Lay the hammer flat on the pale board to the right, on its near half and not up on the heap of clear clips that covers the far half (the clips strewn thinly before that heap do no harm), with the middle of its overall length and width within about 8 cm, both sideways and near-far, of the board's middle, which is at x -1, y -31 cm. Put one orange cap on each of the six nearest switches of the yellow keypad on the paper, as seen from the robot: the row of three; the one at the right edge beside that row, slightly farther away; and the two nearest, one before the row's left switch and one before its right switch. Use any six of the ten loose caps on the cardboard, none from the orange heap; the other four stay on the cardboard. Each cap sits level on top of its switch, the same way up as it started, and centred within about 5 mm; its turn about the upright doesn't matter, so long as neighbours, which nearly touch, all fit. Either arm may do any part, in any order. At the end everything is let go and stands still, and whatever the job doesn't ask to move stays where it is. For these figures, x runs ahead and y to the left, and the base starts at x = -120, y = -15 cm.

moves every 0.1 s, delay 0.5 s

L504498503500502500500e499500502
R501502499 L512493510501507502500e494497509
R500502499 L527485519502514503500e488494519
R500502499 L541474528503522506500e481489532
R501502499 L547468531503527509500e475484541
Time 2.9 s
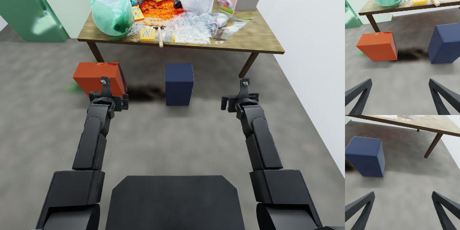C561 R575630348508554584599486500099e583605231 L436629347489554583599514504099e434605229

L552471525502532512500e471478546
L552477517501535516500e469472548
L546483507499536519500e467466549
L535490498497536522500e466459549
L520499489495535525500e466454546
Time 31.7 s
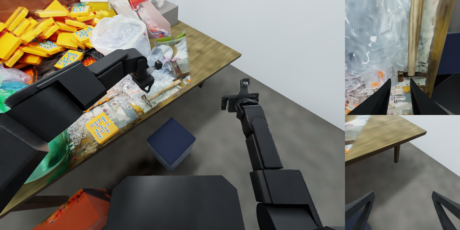C560 R573629349509554583599486499099e579604232 L467631358505600504564500423033e422561295

L461495496
L460495496
L458496495500498501500
L459497494
L459498494
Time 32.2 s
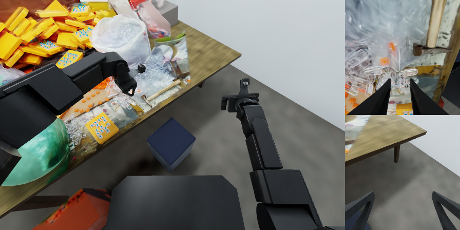C560 R573629349509554583599486499099e579604232 L449632354503600502564499424033e410558290

L458499493499497501500e482486492
L455500493499496502500e483486493
L465499496499498503500
L472497501500498502500
L476499502
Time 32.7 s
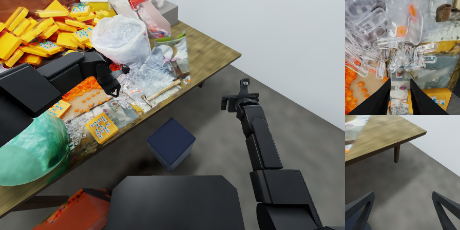C560 R573629349509554583599486499099e579604232 L433631351502600502564500423033e401554285

L473500502501498502500
L472499501501497503500
L475498501500497503500
L483500502
L489502504
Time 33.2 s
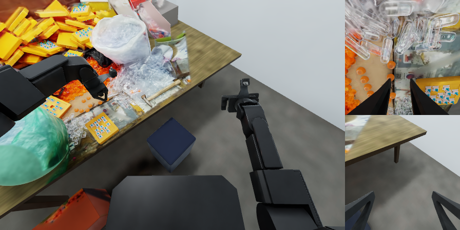C560 R575633349508554583599486499099e582609232 L422638347503600500566498424033e398556282

L493502504
L495503504
L499504505
L500504504
L499501504
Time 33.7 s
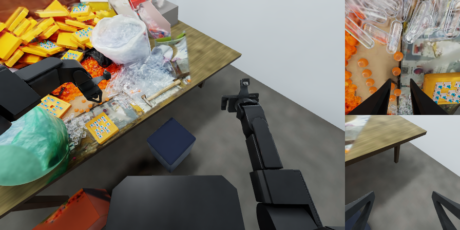C560 R575633349508554583599486499099e582609232 L415641346501600499567499426033e398556281

L498498503
L498498503
L499497503
L499497503
L499497503
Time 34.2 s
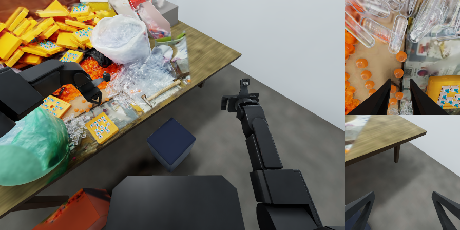C560 R575633349508554583599486499099e582609232 L414643347501600500568499426033e399557282

L499497504
L499496504
L499497503
hold
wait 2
L501505501
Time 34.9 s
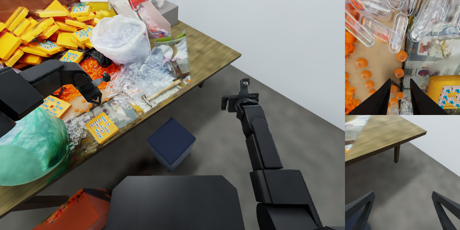C560 R575633349508554583599486499099e582609232 L413643347501600500568499426033e399556283

L501510501
L500513500
L499513499
L497511498
L497509498
L499506498
L499504498
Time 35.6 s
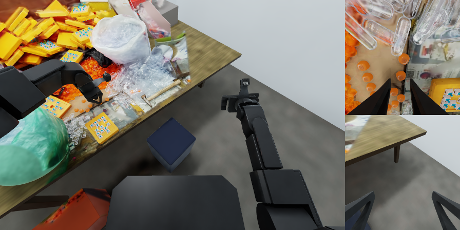C560 R575633349508554583599486499099e582609232 L414645348501600501568500426033e400557284

L500503498
L500503498
L500503498500500500495
L500503498500500500495
L500503497500501500492
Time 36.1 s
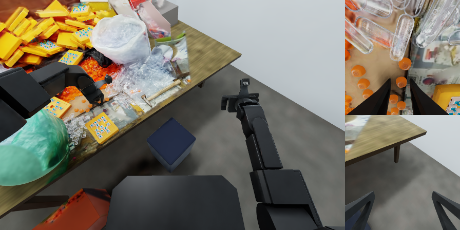C560 R575633349508554583599486499099e582609232 L414648348501600500568500426033e403558285

L500502498499501500492
L500501498499500499492
L500502499500499500492
L500502499500500500492
L501502498500501499493
L501501499500500500493
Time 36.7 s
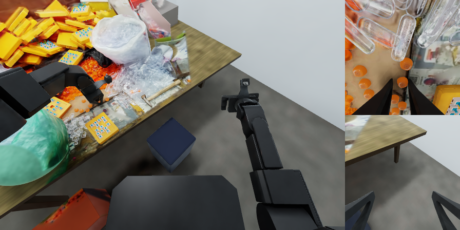C560 R575633349508554583599486499099e582609232 L413648348500600501568501426024e403558285

L500501499500500500495
L500501499500500500506
L499499498
L500497498
L501493499
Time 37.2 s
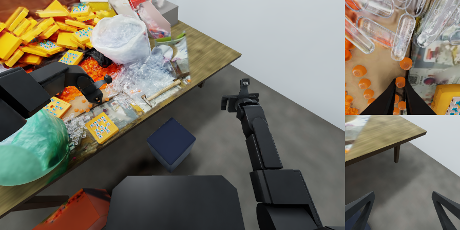C560 R575633349508554583599486499099e582609232 L413648348501600501568500426015e403558285

L500489500
L496479500
L496470500
L504470491502494499500
L514474481502489499500
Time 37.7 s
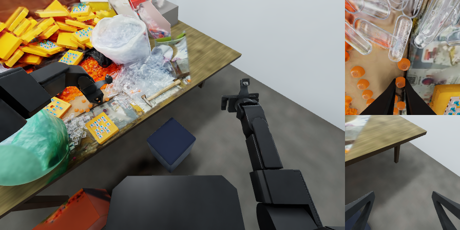C560 R575633349508554583599486499099e582609232 L414648348500600500567500426015e402558285

L519484476502493498500
L522490473502493498500
L522490473502488498500
L519491475502491498500
L519492473501491498500
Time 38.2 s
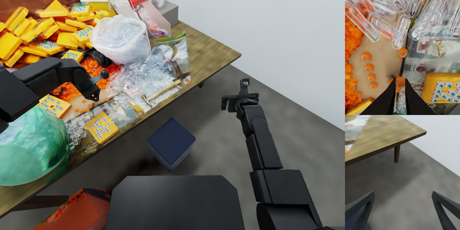C560 R575633349508554583599486499099e582609232 L414639345499600499574500432015e396556279

L520490473501487499500e489498485
L518491476502491499500e490495488
L514495477501494500500
L512500478500493499500
L511501479500494499500
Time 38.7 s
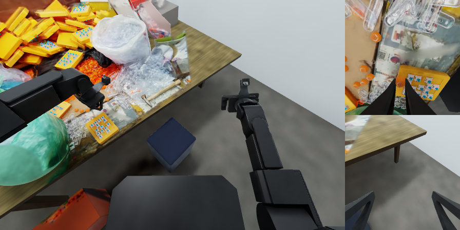C560 R575633349508554583599486499099e582609232 L423637331500600499586500449015e388559267

L508498484500494500500
L505495492501496500500e496494499
L502498498e497492502
L497502500
L495499507
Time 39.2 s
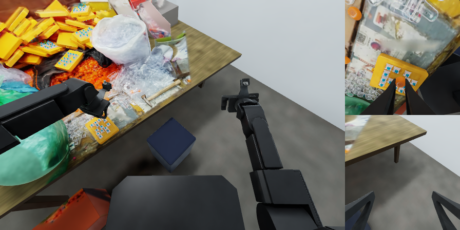C560 R575633349508554583599486499099e582609232 L431636320500600500594500466015e386561262

L495500508
L495502507
L494504505
L496503504
L498501504e500495505
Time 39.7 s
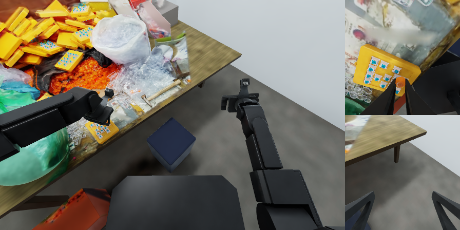C560 R575633349508554583599486499099e582609232 L434639315501600498595498470015e386561261

L499499504e500495505
L498496506
L496493510
L496493509
L497496507
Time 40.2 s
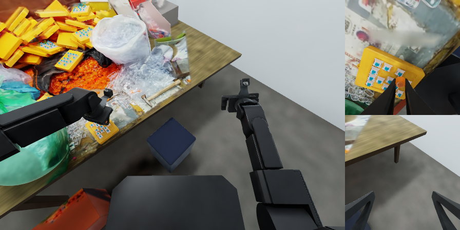C560 R575633349508554583599486499099e582609232 L432641316501600499595499470015e386561261

L498498504
L498499502
L498499501
hold
hold
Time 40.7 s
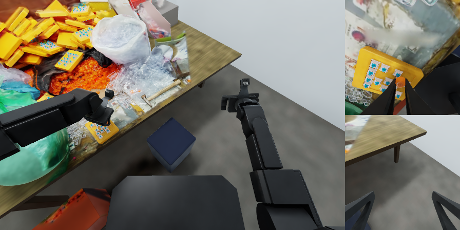C560 R575633349508554583599486499099e582609232 L433641316501600499595499470015e386561262

L501501501
L500503502
L499505501
L499507501
L502507500
L503507498
L504505498
L503505497
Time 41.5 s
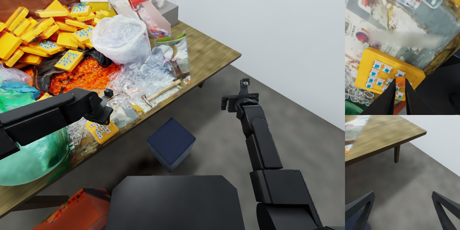C560 R575633349508554583599486499099e582609232 L432641317500600500596500471015e386561263

L503504497
L504504497
L504504497
L504504497
L503504497
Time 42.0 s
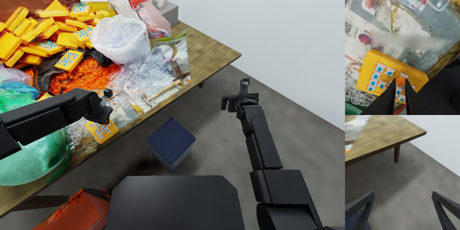C560 R575633349508554583599486499099e582609232 L431642318500600500596500471015e387561263

L501502498
L500502498
L500502498
L500502498
L500502498
L500502498
L500501498
L500502498
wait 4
L500500500500500500516
L500500500500500500516
L500500500500500500511
hold
hold
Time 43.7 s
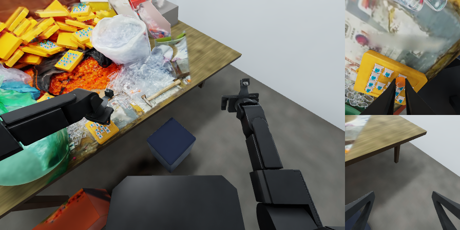C560 R575633349508554583599486499099e582609232 L432643317500600500596500471015e387561263

hold
L500498500
L500496500
L500493500
L500489501
L498482504
L495475508
L482477519
L473480531504499499500
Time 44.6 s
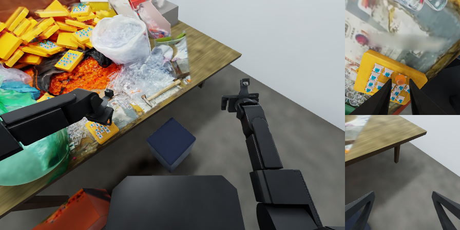C560 R575633349508554583599486499099e582609232 L432643317500600500596500471030e387561263

L470486533503497500500
L464491531502495502500e497483509
L464491532502496501500e499484511
L463491530502497502500
L463494528502495502500
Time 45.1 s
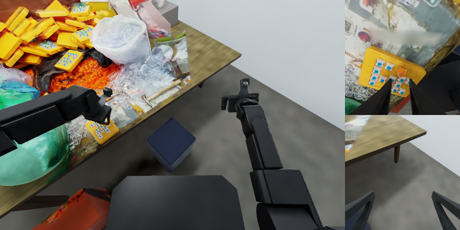C560 R575633349508554583599486499099e582609232 L431639318501600498595498468030e386559263

L467494529502496501500
L470492530502497500500
L478496528502497500500
L482500522502497500500
L486502518
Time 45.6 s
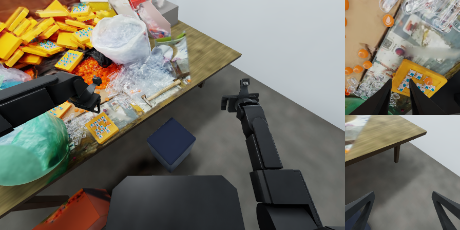C560 R575633349508554583599486499099e582609232 L417637330501600499595499469030e386554267

L488500515
L490497514
L494498512
L497500509
L500501508
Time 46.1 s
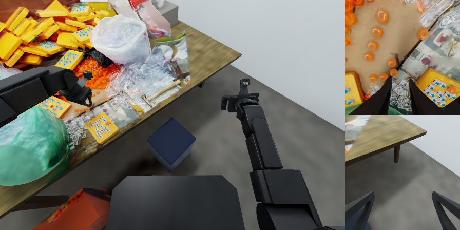C560 R575633349508554583599486499099e582609232 L406639338501600499596499471030e388553272

L501501507
L500502506
L499500505
L499498504
L500497504
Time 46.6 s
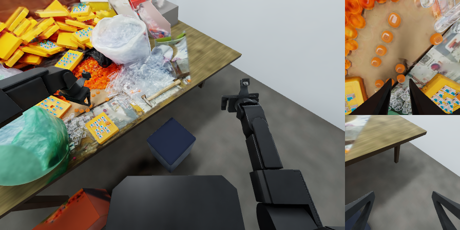C560 R575633349508554583599486499099e582609232 L403642341501600500596499473030e390554274

L500497504
L500497504
L500497504
L500497504
L501497503
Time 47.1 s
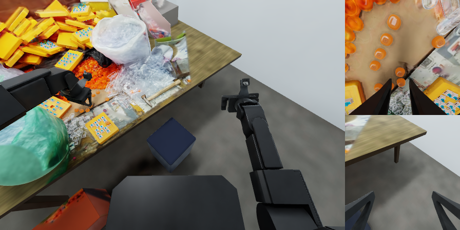C560 R575633349508554583599486499099e582609232 L403643342501600500596499473030e392555275

L500497503
L501497503
L500497502
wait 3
L500505500
L499510500
L500514499
L500516498
L499514497
L498512496
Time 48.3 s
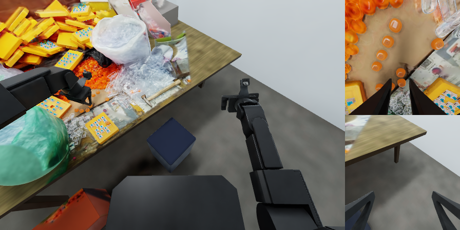C560 R575633349508554583599486499099e582609232 L403643343501600501596499473030e392555276

L498509496
L499508495
L500507496
L500506495
L500506495498499500495
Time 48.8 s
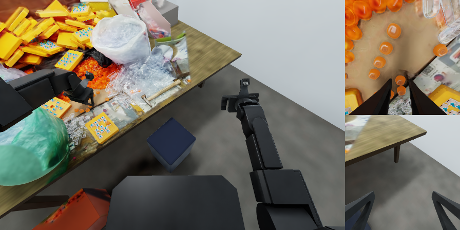C560 R575633349508554583599486499099e582609232 L403646344501600502596500472030e394556277

L500506495498500500495
L500506496499500500492
L500505496499499500492
L500503496499500500492
L501502498499500500492
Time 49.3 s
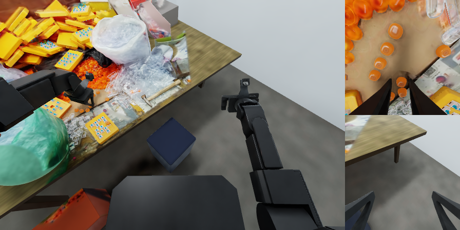C560 R575633349508554583599486499099e582609232 L403647344501600502596500473029e395557278

L500501499500500500493
L500501499500500500493
L500501499500500500495
L500501499500500500495
L500498499500500500506
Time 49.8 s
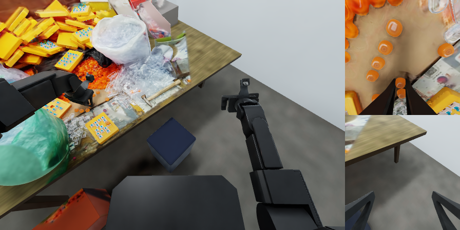C560 R575633349508554583599486499099e582609232 L403648343501600501596500473016e395557278

L501496499
L500492499
L501489501
L499478501
L497469501
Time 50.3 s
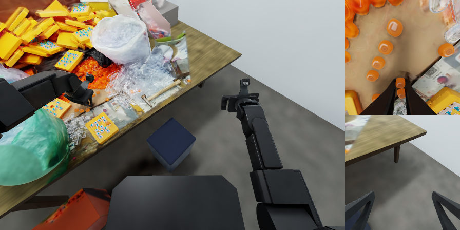C560 R575633349508554583599486499099e582609232 L403648343501600501596500473015e395557277

L506467494
L518470488503501499500
L525476484503503498500
L528487478502504497500
L528490475501503498500
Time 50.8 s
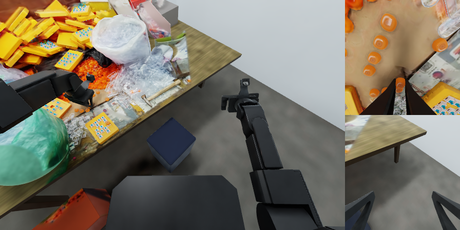C560 R575633349508554583599486499099e582609232 L404645341500600498596500473015e393556276

L527491474
L528490474502503499500
L528491473502503499500
L526491473501503499500
L516492484501503499500
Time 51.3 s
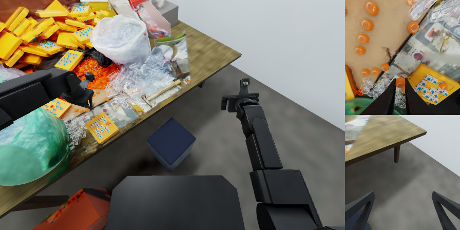C560 R575633349508554583599486499099e582609232 L411637333499600499596500473015e386553268

L513494488502502499500
L510497487
L512499483
L512499486e498497499
L508497491e498495501
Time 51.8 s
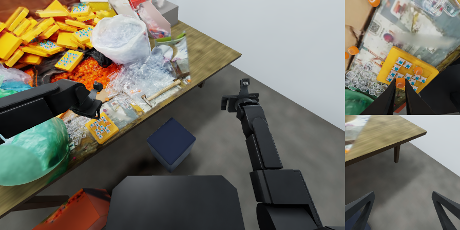C560 R575633349508554583599486499099e582609232 L424636320501600499596499472015e383554263

L503495495
L499495503
L497499505
L496502504
L497503504
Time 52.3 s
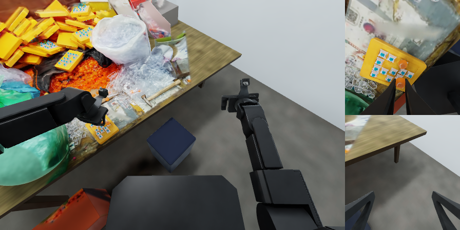C560 R575633349508554583599486499099e582609232 L430638312501600499596499472015e383556261

L495505504
L496506503
L498505502
L499502501
hold
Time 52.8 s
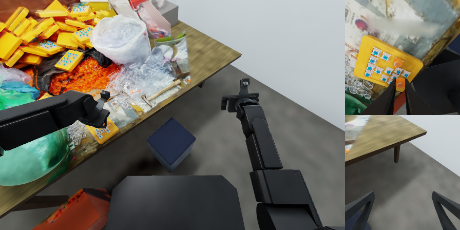C560 R575633349508554583599486499099e582609232 L431638312501600500596499471015e383556261

L499500502
L499500502
L499500502
hold
hold
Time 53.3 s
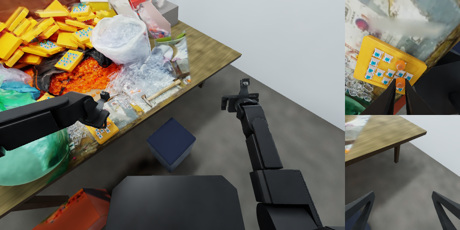C560 R575633349508554583599486499099e582609232 L430640312501600500596499472015e383556261

hold
L501501502
L501503503
L501506503
L500507502
L499505501
L499505499
L499505499
L500504498
L500503498
L500502498
L500501498
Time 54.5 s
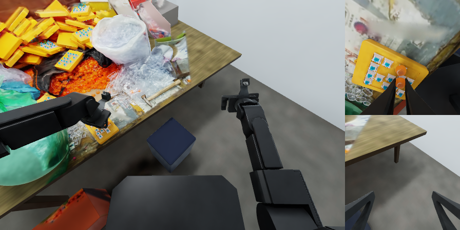C560 R575633349508554583599486499099e582609232 L430642313501600501596499472015e384557262

L500501498
hold
hold
hold
L500500499
L500501498
L500500498
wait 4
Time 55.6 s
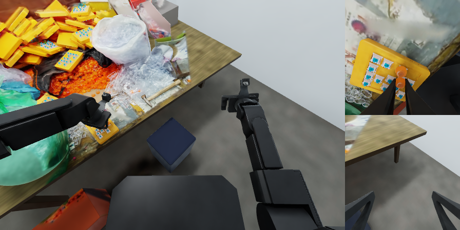C560 R575633349508554583599486499099e582609232 L430643313501600500596499472015e384558262

hold
hold
L500500500500501500516
L500500500500501500516
L500500500500501500511
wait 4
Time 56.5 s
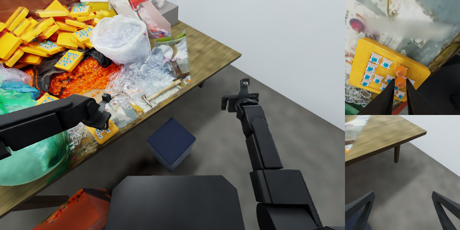C560 R575633349508554583599486499099e582609232 L430644312501600500596499471024e384558262

L500497501
L499495501
L500492501
L499490501
L495482505501501500500
L491475510501503500500
L480478522502508500500
L472487528502512500500
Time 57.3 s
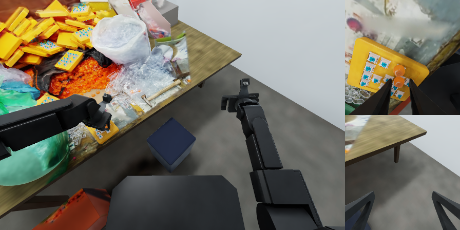C560 R575633349508554583599486499099e582609232 L431644312501600500595499470030e384558262

L469495526502507501500
L462498525501506503500
L463499525500510502500
L465498527502506502500
L465498528502506502500
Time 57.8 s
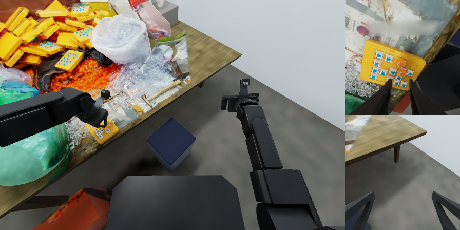C560 R575633349508554583599486499099e582609232 L429637314503600499591497458030e382553262

L467499526500510502500
L470499527501507502500
L476501526502505501500
L480505520500505501500
L481505518500504501500
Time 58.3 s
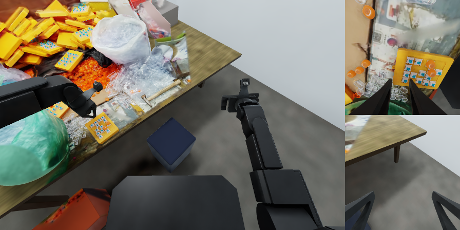C560 R575633349508554583599486499099e582609232 L416636324502600500581498441030e382548265

L484502517501503501500
L488500513
L493503510
L498505507
L500506506
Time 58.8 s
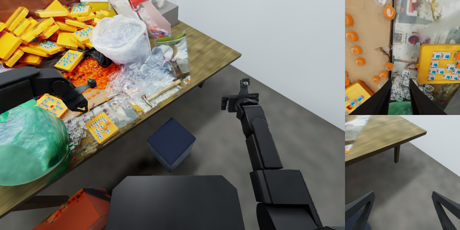C560 R575633349508554583599486499099e582609232 L405638332501600499569498428030e385547271

L500506505
L500507503500500500500
L500507502
L500505502
L499503502
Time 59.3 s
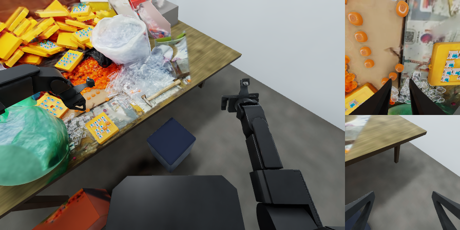C560 R575633349508554583599486499099e582609232 L401640335501600500568499426030e388548274

L500501502
L500501502
L501501502
L501501502
L501501502
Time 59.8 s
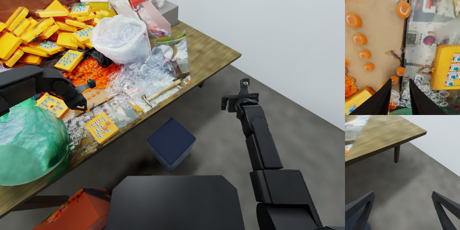C560 R575633349508554583599486499099e582609232 L401642336501600500567500426030e389548276

hold
hold
L500505500
L501510501
L501513500
L501514498
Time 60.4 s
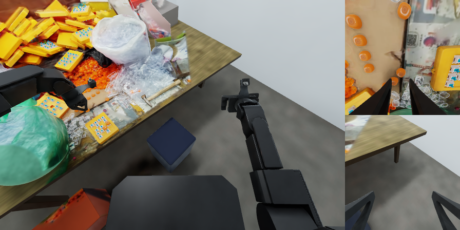C560 R575633349508554583599486499099e582609232 L401642336501600500568500426030e390549276

L499513496
L498512495
L499509495
L500506496
L500505495
